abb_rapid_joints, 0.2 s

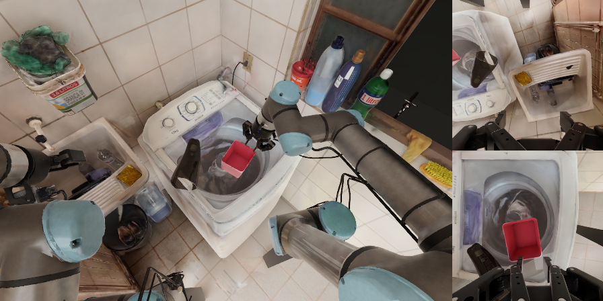R joints 78 -115 132 -115 -80 -126, 364 -196 375, 16 14 -98, -89 -40 -21, 36. L joints 72 -126 112 -103 -83 -17, 372 356 599, 46 -1 -89, -1 100 -2, 88. Camera -19 84 1081, 48 -21 -85, -40 -91 0
T_ROB_R: MoveAbsJ [77.9,-114.7,132.2,-115.3,-80.1,-126.0], vmax, fine, tool0;
T_ROB_R: g_MoveTo 36.2;
T_ROB_L: MoveAbsJ [72.4,-126.2,112.4,-102.8,-82.6,-16.6], vmax, fine, tool0;
T_ROB_L: g_MoveTo 87.6;

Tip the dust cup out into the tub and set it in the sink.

T_ROB_R: MoveAbsJ [80.7,-123.8,129.2,-108.9,-82.3,-118.2], vmax, fine, tool0;
T_ROB_R: g_MoveTo 35.9;
